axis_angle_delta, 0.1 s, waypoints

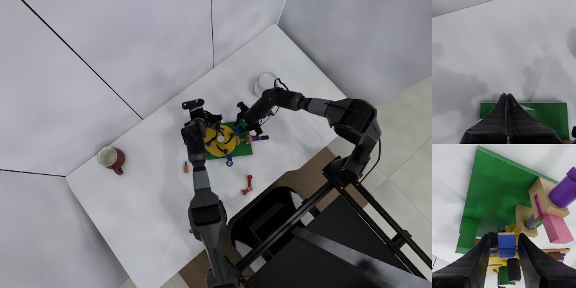R 376 -98 90, 7 50 -86, -99 13 -1, 31. L 492 -17 109, 30 -45 -84, -48 -84 27, 0. Camera 240 140 1022, 15 -12 -98, -63 -78 0

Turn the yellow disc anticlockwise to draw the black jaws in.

right position: -0.1 0.5 -0.2; rotation: 0.27 -0.88 -0.39 0.4; gripper: 3.2
left position: -0.3 0.5 -1.1; rotation: 0.79 0.60 0.12 4.4
